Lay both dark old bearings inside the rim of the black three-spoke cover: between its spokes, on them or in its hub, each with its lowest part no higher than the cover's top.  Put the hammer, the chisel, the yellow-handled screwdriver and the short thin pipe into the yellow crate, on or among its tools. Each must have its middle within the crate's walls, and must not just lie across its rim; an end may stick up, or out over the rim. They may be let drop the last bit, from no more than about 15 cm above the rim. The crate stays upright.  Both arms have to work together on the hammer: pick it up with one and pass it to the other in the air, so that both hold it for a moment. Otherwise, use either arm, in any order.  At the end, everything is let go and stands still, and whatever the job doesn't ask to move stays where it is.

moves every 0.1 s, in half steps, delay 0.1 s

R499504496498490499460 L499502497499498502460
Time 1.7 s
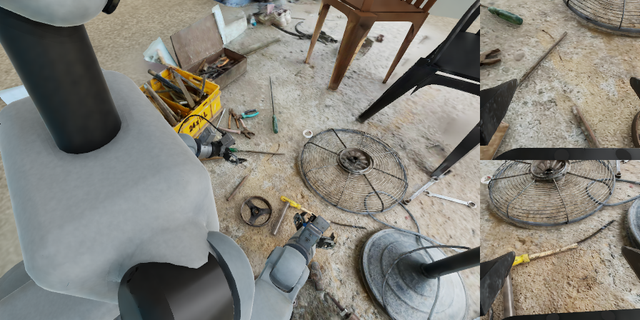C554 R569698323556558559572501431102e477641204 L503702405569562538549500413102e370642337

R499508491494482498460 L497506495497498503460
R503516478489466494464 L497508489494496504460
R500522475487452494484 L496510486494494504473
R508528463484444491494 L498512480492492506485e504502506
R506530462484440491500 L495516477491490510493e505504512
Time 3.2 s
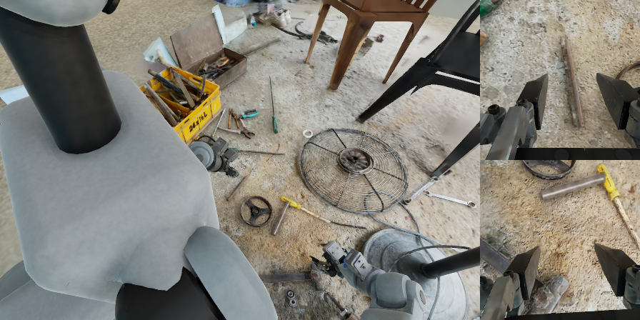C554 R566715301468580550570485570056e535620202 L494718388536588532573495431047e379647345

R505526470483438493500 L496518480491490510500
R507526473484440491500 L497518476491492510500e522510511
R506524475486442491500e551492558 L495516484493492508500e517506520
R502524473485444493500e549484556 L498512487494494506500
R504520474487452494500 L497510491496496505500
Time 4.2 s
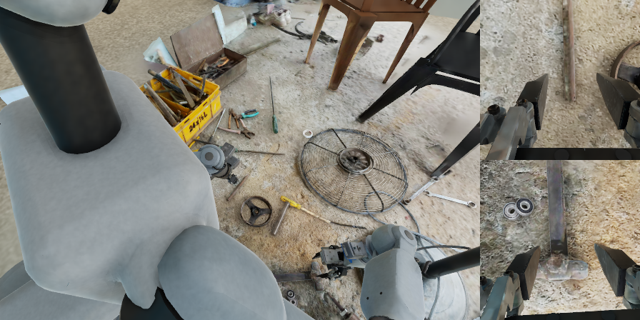C554 R566725290456590498492499600056e551621225 L491724381522594525581497441047e386650352

R504502495 Le501498515
hold
hold
hold
R495516496 L504518506
R487532494 L507534511
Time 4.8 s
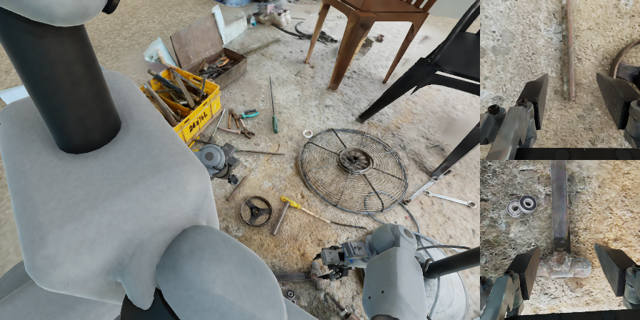C554 R566726290457590497492500600056e552620226 L492725380522594525581497441047e386650354

R470560488 L511562518e518496550
R463580486499502502500e498510512 L515582524e529498560
R458580486e501506515 L512582527
R468570483 L510574520
R475552494 L509558518
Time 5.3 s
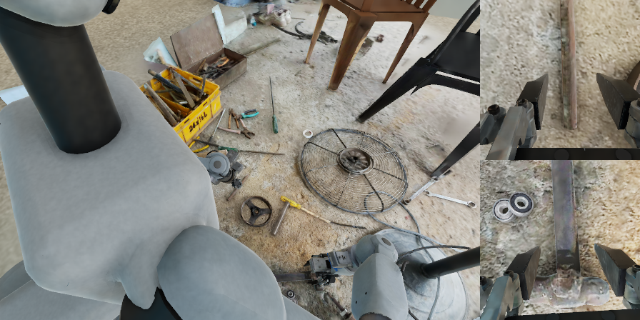C554 R560741288457590498493499600056e551622228 L496741385522594525580497441047e391650362

R475542494 L506544513e522500528
R482532496 L505532510e519496531
R484526499e505500512 L505526510
R488514498e508494507 L503514503
R497504495 L502504501
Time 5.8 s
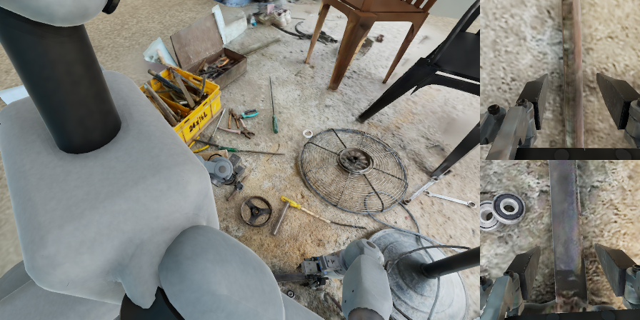C554 R555750287457590497493500600056e550625231 L497750388521594525581498441047e396650366

hold
hold
hold
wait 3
R499500502500500500460 L500500500500498500460
R499500502500500500460 L500500500500498500460
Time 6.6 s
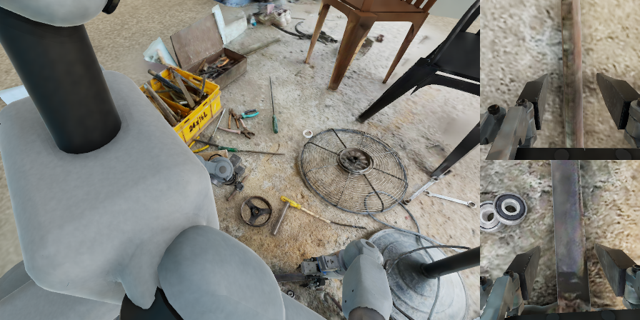C554 R555751287457590497493500600051e550625231 L497751388521594525581497441041e396650366

R500500500500500500460 L498500499500500500465
R501500498500500500473 L497502501500500500484
R500500500500500500473 L497502501500500500486
R501500498500500500473 L497500503500500500486
L497500503500500500486
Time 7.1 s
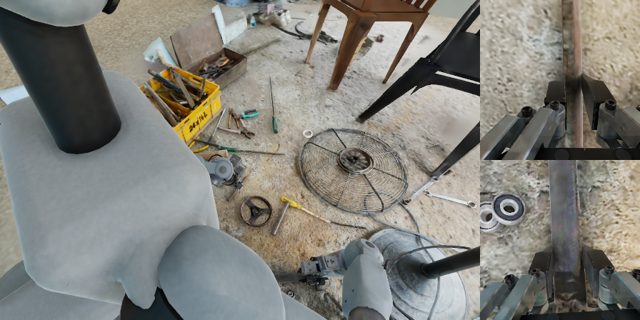C554 R555750287456590497493500600028e550625231 L498751388522594525581497441015e396650366

R501484498 L495482503
R500468500 L496464501
R498444506 L498436506
R497428516 L497418510503498499490e479484525
R495422530504502499490 L490400530511492493490e468476528
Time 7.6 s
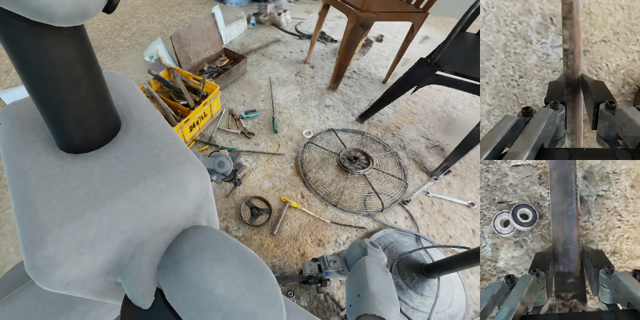C554 R555744285456590496494502600028e552621227 L496742388521594525581498442015e393649367

R492424539504504499490e519460481 L486392542516490490490
R477432564504510501490e518470495 L475390553519486487490
R468440580502514501490 L469390564521482486490
R455458595504518501490 L458394573521480488490
R449468607506520500490 L453398573521480488490
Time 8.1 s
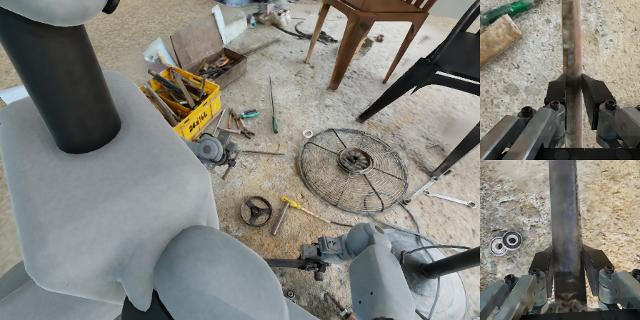C554 R550729296457590501505502600028e555615224 L490716402525587543588499452015e383642372

R447472611504522499490 L439408579520480490490
R446472609504522501490 L431418577515478492490e446470485
R446472609506522502490 L419428583512476495490e447472476
R449472607504522501490 L410438582511474497490
R447470607504522501490e500520546 L403446584511474499490
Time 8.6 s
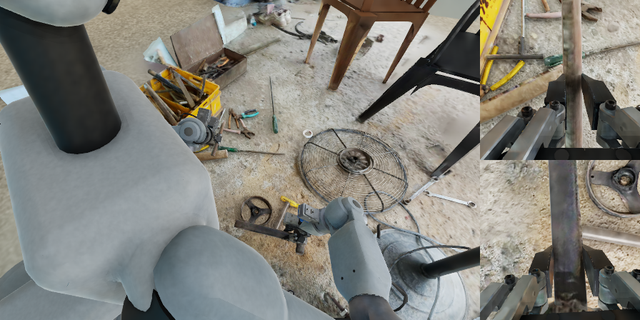C554 R539724321459591511528501596028e554621232 L473695422520578560596498471015e370634370

R446468609506522502490e499520548 L404450583509474499490
R450470602504520501490 L401448586509474499490e459472476
R450472597504520501490 L401448586509474499490e464480467
R457472587504516501490 L405452579509474499490
R464474572506512502490 L411454574508476501490
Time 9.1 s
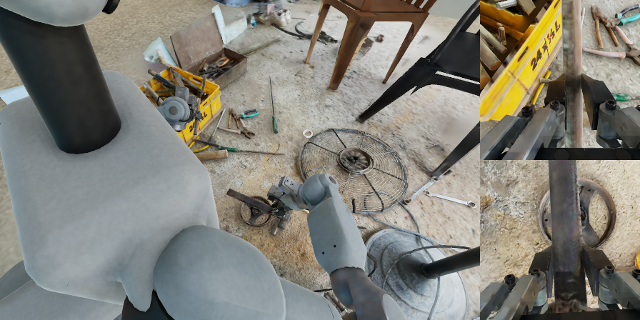C554 R528720344463591519547501588028e553626243 L449683443506573568600498493015e360626367

R475480553504510501490 L425462562506480500490
R481482540504508501490 L437468553506484500490e491498482
R485484527 L457478536504490501490e497506482
R489486515 L469484526504492501490
R494488513 L483492513
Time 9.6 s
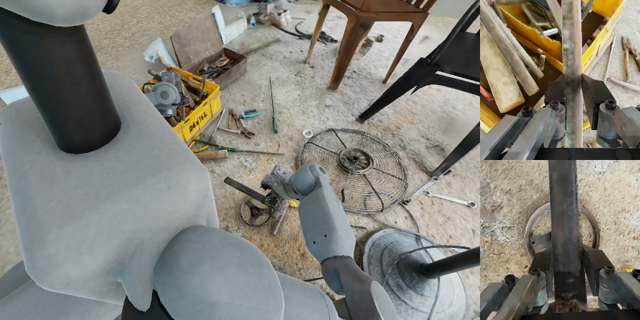C554 R523718352464591522554500584028e551629248 L435675456497570572600498507015e357624364

R494488511 L492496504
R494488511 L496498501
R494488511
R494488511
R494488511
R495490509
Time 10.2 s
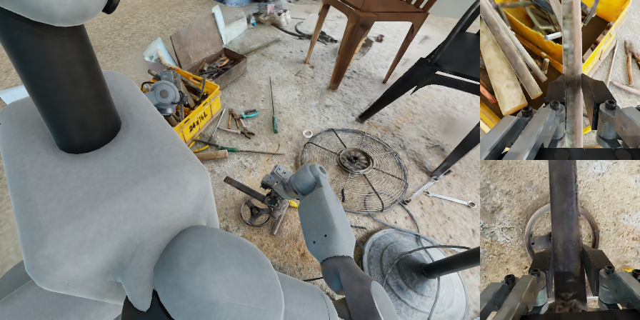C554 R523717353464590523554500584028e551629248 L433674457496569572600498508015e357624364

R496494507
R497496503
hold
hold
hold
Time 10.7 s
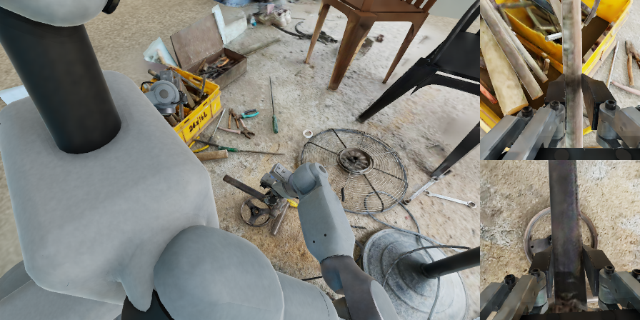C554 R523716354464590524553499585028e551629248 L433674457495569572600498508015e356624363

hold
L482504505498496499490
L466508508498490499490
L433516518496482499490
L409524523496476499490
L383528532496470499490
L374532533494468498490e500512462
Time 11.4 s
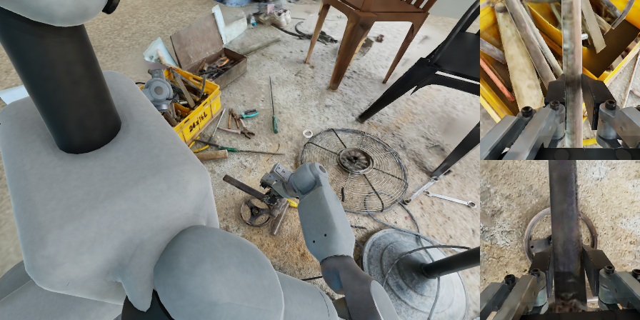C554 R523716354463590524553499585028e551629248 L418677461487571569597497522015e355624359

L369534534494468500490e503514470
L376540532494470498490
L400548529496476499490
L418556520496480501490
L445564514496486499490
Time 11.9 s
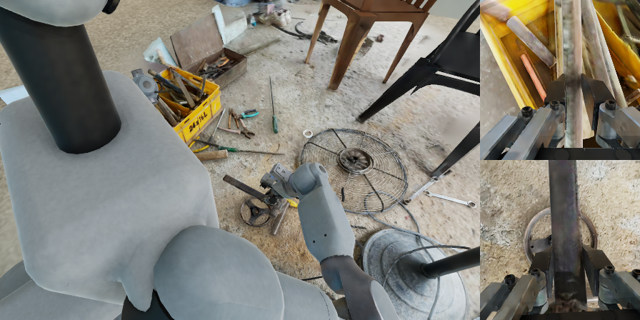C554 R523716354463590524553499585028e551629248 L390688468472574561589497545015e355626353

L460566512498488499490
L475570507498492499490
L486572506
L491556501
L496542499
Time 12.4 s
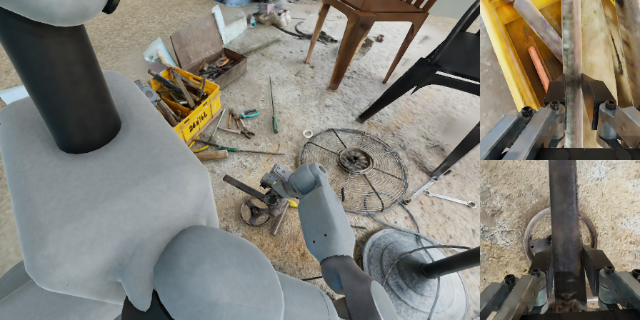C554 R523716354463590524553499585028e551629248 L382703471468575558586497551015e358629354

L501520503e513514498
L502508501e509510497
hold
hold
hold
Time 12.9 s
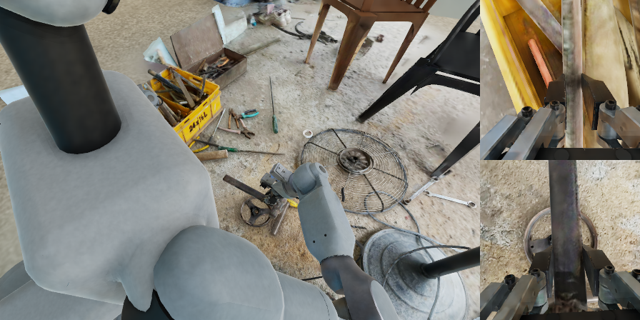C554 R523716354463590524553499585028e551629248 L381707470468575557586498551015e360631353

hold
hold
hold
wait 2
L500500500500500500540
L500500500500500500540
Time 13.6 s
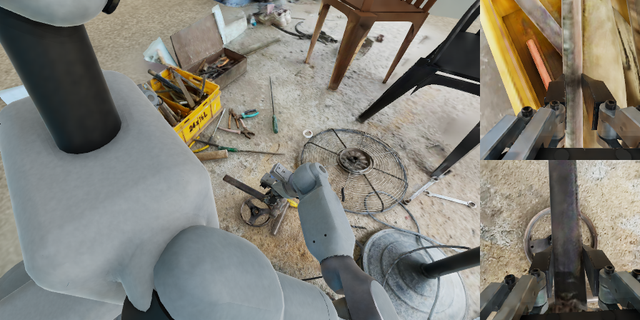C554 R523716354463590524553499585028e551629248 L382707471468575557586497551018e360631353

L501482498501500503540
L503462499505500504523
L522432490509506505510
L540414479513512506500
L583438464511524504500
